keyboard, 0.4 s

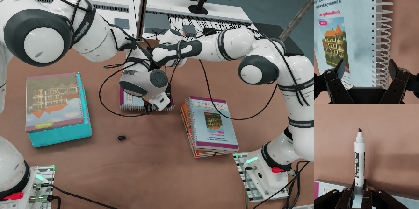R 76 842 828, -33 95 -3, 94 33 6, 16. L 93 805 624, 0 93 38, 7 38 -92, 79. Camera 865, 15 78 61, 98 -18 0

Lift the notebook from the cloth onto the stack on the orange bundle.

R> x16 L> r3 s2 i6 e7 l13 x7
